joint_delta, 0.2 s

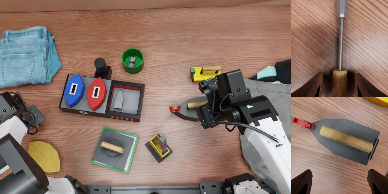R joints 14 70 55 -57 -5 -11, 247 -173 149, 30 14 -94, 43 -90 0, 67. L joints 37 95 42 -13 0 0, 274 446 17, 34 24 -91, 59 -81 0, 41. Camera 25 31 893, 34 -1 -94, -3 -100 0

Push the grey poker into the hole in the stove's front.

R500500500500500500501 L501500500500500502477
